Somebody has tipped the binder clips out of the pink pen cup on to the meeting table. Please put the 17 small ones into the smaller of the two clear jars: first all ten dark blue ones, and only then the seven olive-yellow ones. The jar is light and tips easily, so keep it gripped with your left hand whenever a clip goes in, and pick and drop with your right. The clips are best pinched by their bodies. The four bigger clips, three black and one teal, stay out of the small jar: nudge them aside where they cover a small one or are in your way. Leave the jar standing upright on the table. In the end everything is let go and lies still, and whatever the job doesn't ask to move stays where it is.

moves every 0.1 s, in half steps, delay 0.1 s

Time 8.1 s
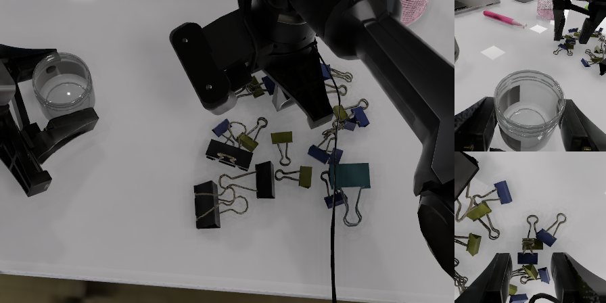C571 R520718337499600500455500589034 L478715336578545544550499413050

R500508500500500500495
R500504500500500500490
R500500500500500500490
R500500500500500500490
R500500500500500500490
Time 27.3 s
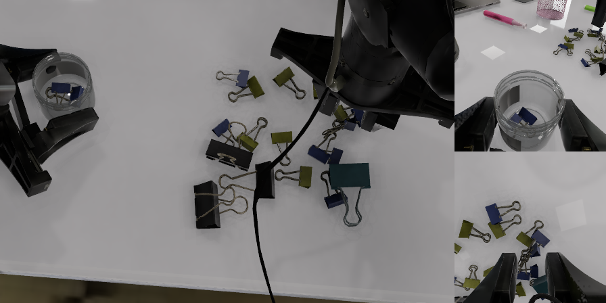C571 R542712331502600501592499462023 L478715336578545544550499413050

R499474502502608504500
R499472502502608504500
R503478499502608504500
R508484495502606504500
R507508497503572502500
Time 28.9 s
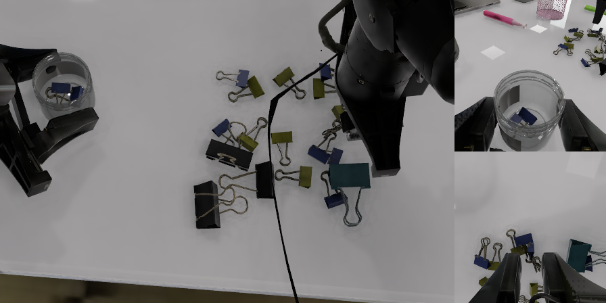C571 R545712328502600500513500401017 L478715336578545544550499413050

hold
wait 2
R501512498500502500500
R503526499500506500500
R503528499
R501524503
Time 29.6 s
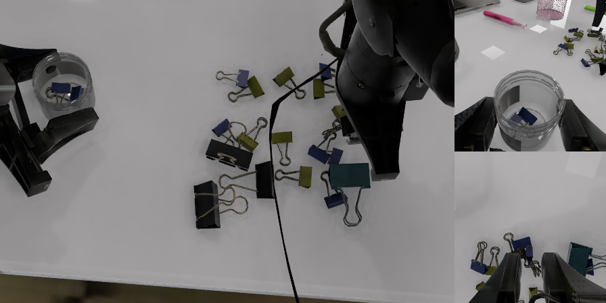C571 R545715327502600499512499401017 L478715336578545544550499413050

R499514502
R500508500
hold
hold
hold
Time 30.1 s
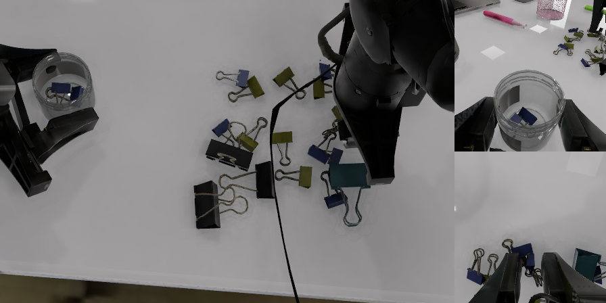C571 R545717328502600500511500401017 L478715336578545544550499413050

hold
R500500500500500500495
R500500500500500500495
R500500500500500500492
R500500500500500500494
R500500500500500500495
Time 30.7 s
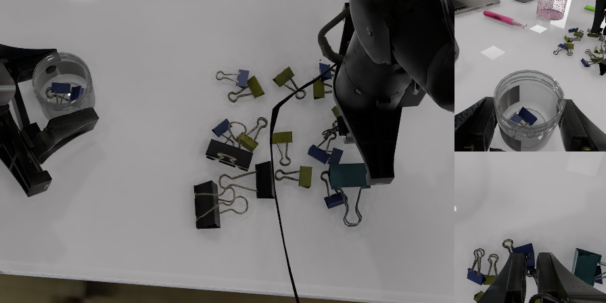C571 R545717328502600500511500401007 L478715336578545544550499413050

R500500500500500500495
R500500500500500500495
R500500500500500500495
R500500500500500500505
R500476500
R500452500
R493426500503500502500
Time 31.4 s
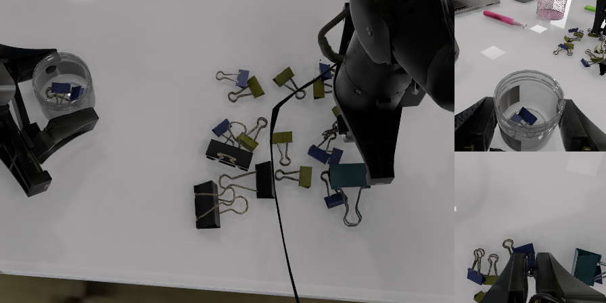C571 R545717328502600500511499401006 L478715336578545544550499413050

R483406504505500503500
R472410504505498503500
R464424501
R471450498
R482468496
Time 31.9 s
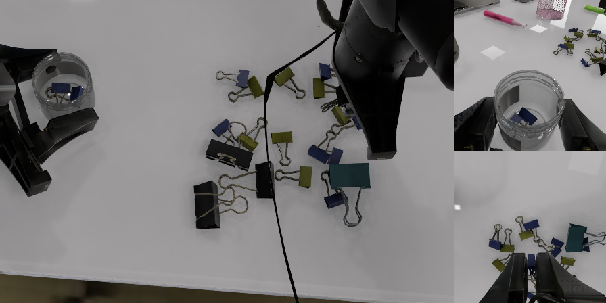C571 R543704329501600501511501401006 L478715336578545544550499413050

R489480495
R492484497
R492484497
R494482499
R494484499
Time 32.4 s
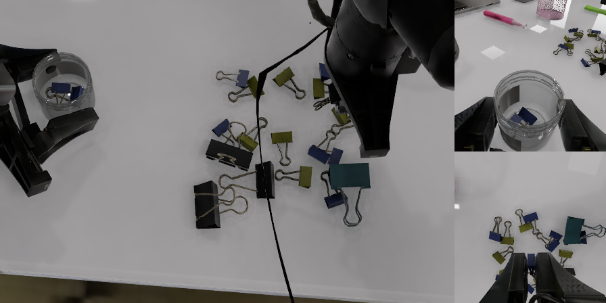C571 R541702329501600501511501401006 L478715336578545544550499413050

R496490500
R496494500
hold
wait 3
R460496504505484508500
R421492510509468512500
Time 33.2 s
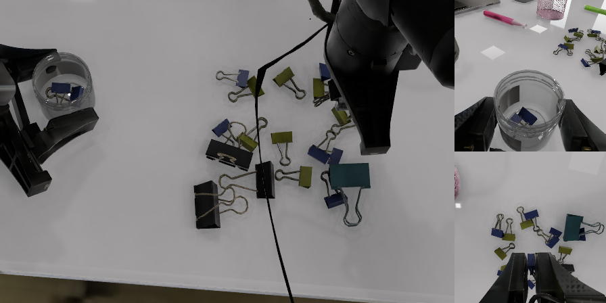C571 R540700329501600502512502401006 L478715336578545544550499413050

R382488516518438520500
R363492521525418527500
R356496524532408529500
R357496527539404529500
R353492529547406527500
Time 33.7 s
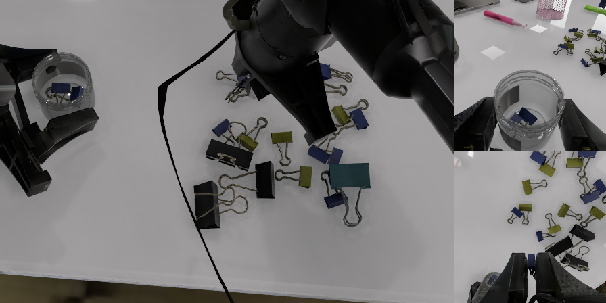C571 R517698332483598510553518417006 L478715336578545544550499413050

R347488530554408526500
R355494530543432522500
R363498531532456517500
R383504529520478513500
R402508526516488512500
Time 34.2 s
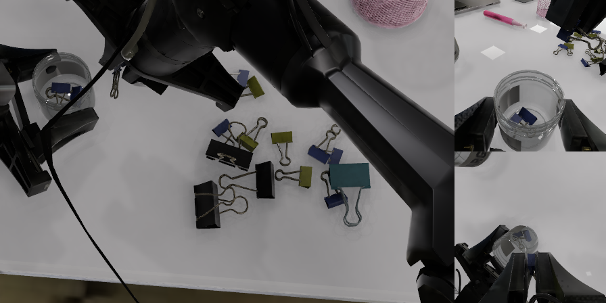C571 R488699336464592517582540460006 L478715336578545544550499413050

R437500522513494510500
R467490519511500509500
R483482520511502509500
R487478520510502511500
R489478521511502509514
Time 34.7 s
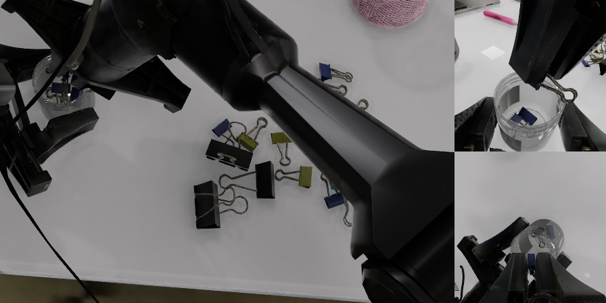C571 R479702336462591516584542465006 L478715336578545544550499413050

R489478521511502509514
R491480518509502508509
R494486513506502506500
R497490508
R500492504
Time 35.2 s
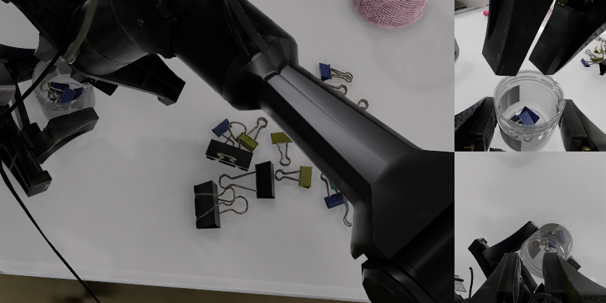C571 R477701338459589520582545466019 L478715336578545544550499413050

R501494503
R501494503
R500496500
hold
hold
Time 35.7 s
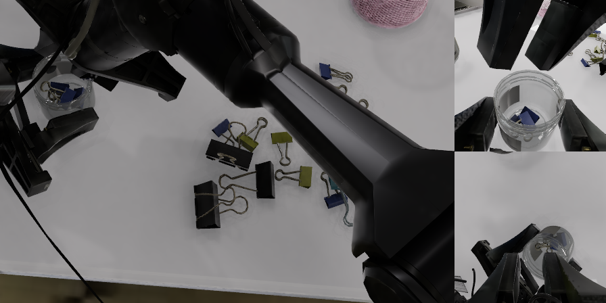C571 R478700339459589521582546466019 L478715336578545544550499413050

hold
R531492496497504498500
R561488493491510495500
R606494488485518491500
R637504484480524487500
R652524479470536479507
R656536476464546475507
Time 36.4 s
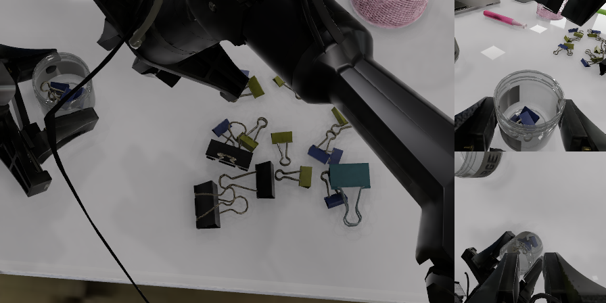C571 R491697338462590521580543458019 L478715336578545544550499413050

R658546473461554469500
R662552471459558463500
R664554470460558461500
R665554468463556461500
R649558468470546465500
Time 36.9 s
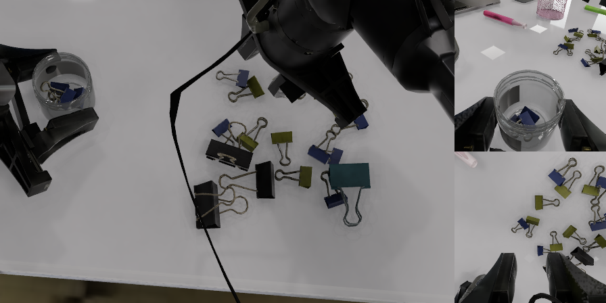C571 R526701335485598511561518423025 L478715336578545544550499413050

R630560468474536470500
R589568470480520478500
R556574474483510485500
R533558478486502489500
R522544480487500490500
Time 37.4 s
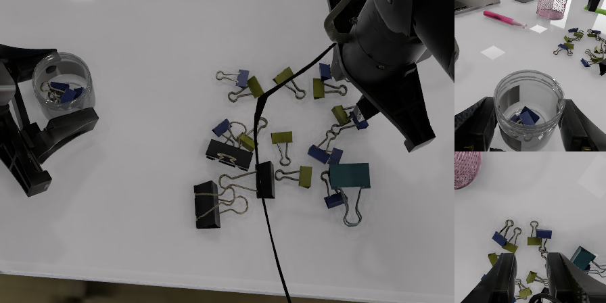C571 R544707333497600506546507411025 L478715336578545544550499413050

R520538479486500489500
R519536477484500488500
R520536475484500488500
R520536475483500489500
R516532477485500491500
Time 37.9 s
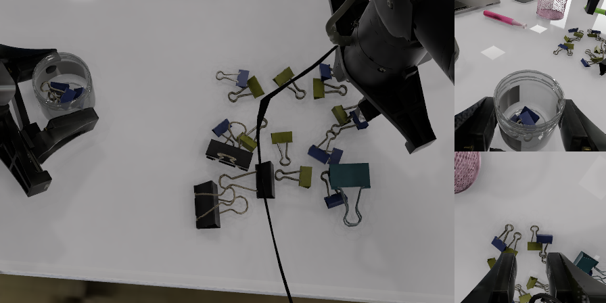C571 R545709333498600506546506411025 L478715336578545544550499413050

R511520483490500494500
R507510488493500496500
R504502493
hold
hold
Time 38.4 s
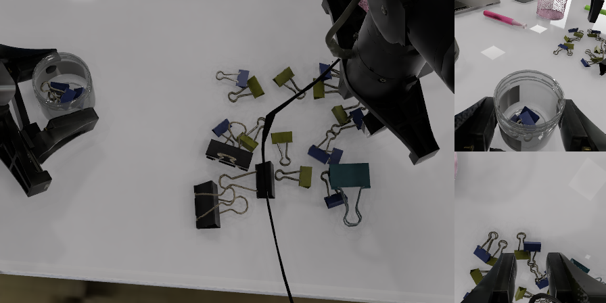C571 R546712331501600501546500411025 L478715336578545544550499413050

hold
hold
R502516504
R504534505500498500500
R504538505
R503534507
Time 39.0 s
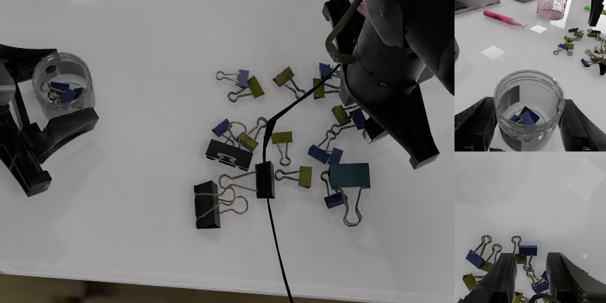C571 R547715330502600499546498411025 L478715336578545544550499413050

R500520507
R500510507
R500504504
R500502504
R501502503
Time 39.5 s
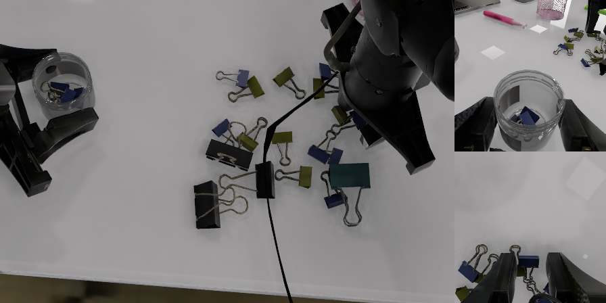C571 R547719330502600499546498411025 L478715336578545544550499413050

hold
R501502503502498501495
R501500503502498501495
R502500501500500500490
R501500498500500500490
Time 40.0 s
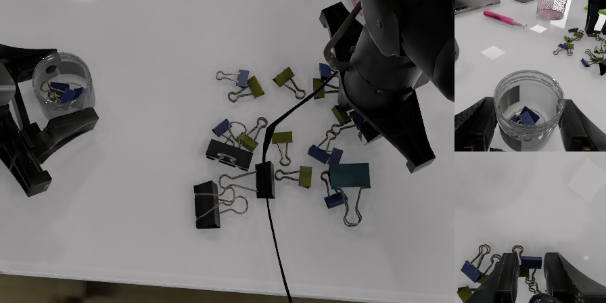C571 R547719331501600501547500412019 L478715336578545544550499413050

R502500497498502499491
R502500497498500499492
R501500498498500499495
R501500498498500499495
R501474498500500500505
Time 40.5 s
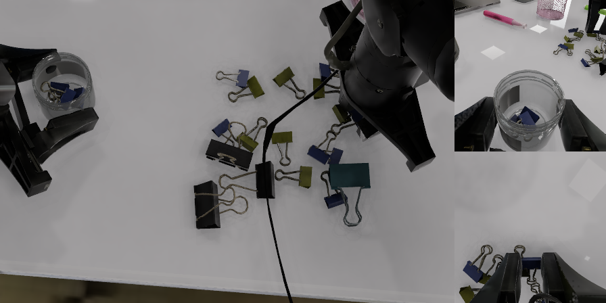C571 R547719331501600501547500412016 L478715336578545544550499413050

R501448498
R488420497502500501500
R472398504508500503500
R456402503508500503500
R444416499508500503500
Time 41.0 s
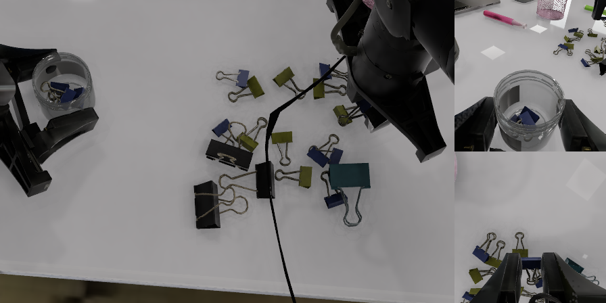C571 R547709331502600500546499411016 L478715336578545544550499413050

R457444497
R474466500
R485478502
R490480505
R490480505
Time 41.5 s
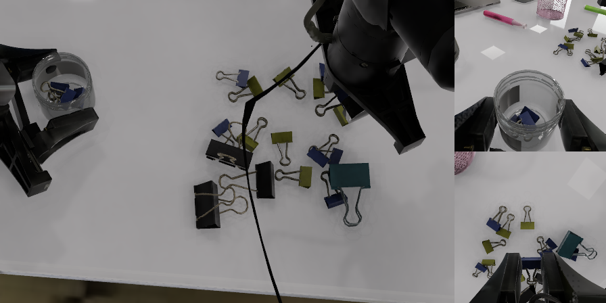C571 R541703330502600501547500412016 L478715336578545544550499413050

R490480505
R492484505
R493490503
R496494502
hold
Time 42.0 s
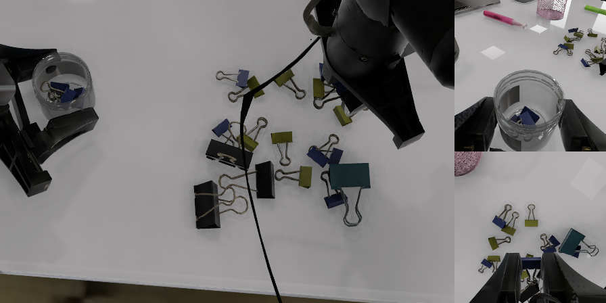C571 R540701330501600503546502411016 L478715336578545544550499413050

hold
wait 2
R465496504503488507500
R428492507506478513500
R384488513512456522500
R357490515519440530500
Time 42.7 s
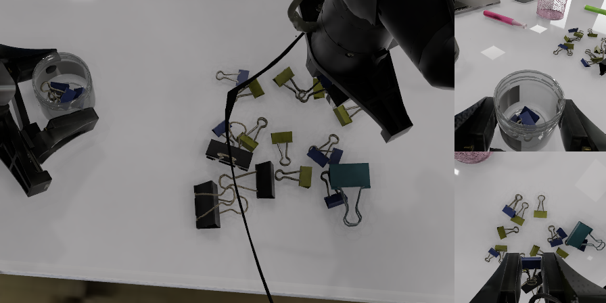C571 R535698332498600506552506415016 L478715336578545544550499413050

R341494517526428535500
R336492521533424537500
R335490523541428537500
R334486525543432536500
R348492526534452528500
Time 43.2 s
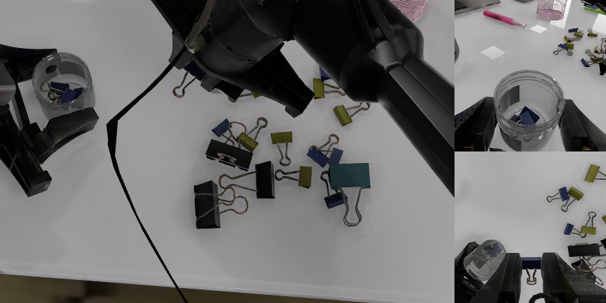C571 R504697335472595515582532453016 L478715336578545544550499413050

R360496524522472521500
R385502523514488516500
R406506519510494514500
R441500515507498511500
R466492514505502510500
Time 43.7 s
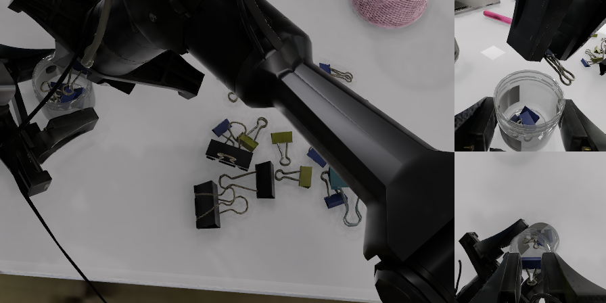C571 R480700337462591518587542474016 L478715336578545544550499413050

R482484515505502510500
R486480515508502510500
R487480513506502509514
R487480513506502509514
R488482512506502509509
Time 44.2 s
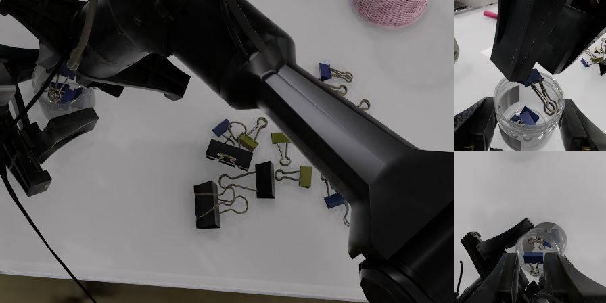C571 R478701337461590518587543474024 L478715336578545544550499413050

R490486508505502508500
R494490506504502505500
R496492502
R498494499
R498496499
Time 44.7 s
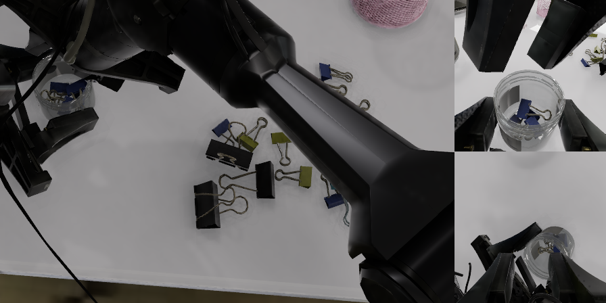C571 R477700339459589521585545475029 L478715336578545544550499413050

R498496499
hold
hold
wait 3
R539496491501492494500
R576490484503486488500
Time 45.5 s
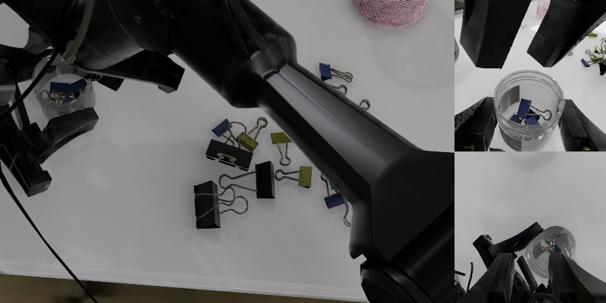C571 R477699338459589521585546475029 L478715336578545544550499413050

R607500479505468473500
R622514481506452459500
R619536479504430441500
R616552475499416429500
R612564475494412430500
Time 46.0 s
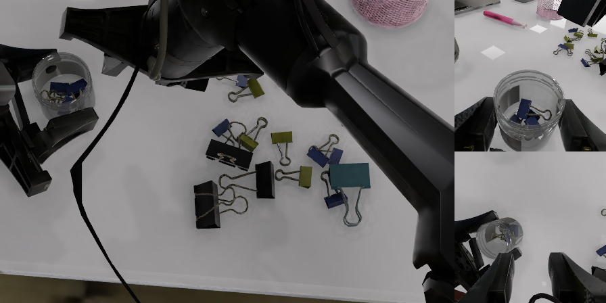C571 R493697335469594516595532497029 L478715336578545544550499413050

R608572477487416433500
R585584484484444450500
R562588487483470466500
R541568490487490480500
R531548491488496485500
